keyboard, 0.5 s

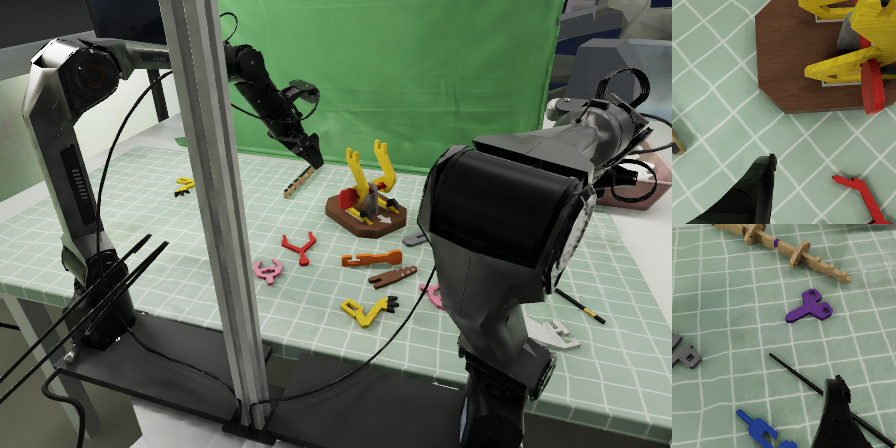R 352 304 591, 29 66 69, 92 0 -39, 38. L -60 347 820, 47 83 29, 53 0 -85, 88. Camera 531, 0 54 84, 100 0 0

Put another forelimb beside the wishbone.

R> x1 L> a41 f10 w40 q3 j1
